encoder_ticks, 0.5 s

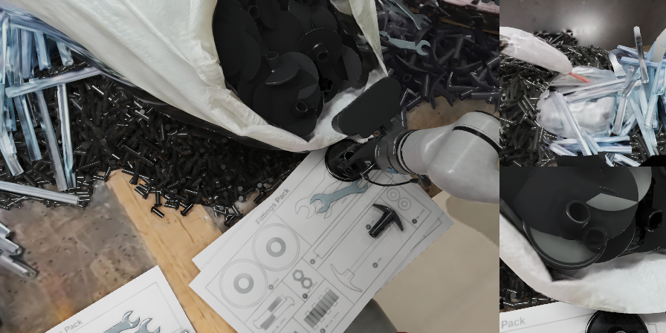R joints -2 108 -107 -101 -159 -72 194, 303 -267 39, 34 3 -94, 10 -100 0, 33. L joints -22 -117 51 74 134 59 -128, 529 317 183, 80 -23 -56, -28 -96 0, 62. Camera 176 28 931, 23 -16 -96, -57 -82 0
2029,3280,828,897,236,1227,4252,33,1800,719,2626,2887,3574,2716,590,62

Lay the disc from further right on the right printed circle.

2041,3275,813,906,234,1232,4270,0,1800,719,2626,2887,3574,2716,590,62
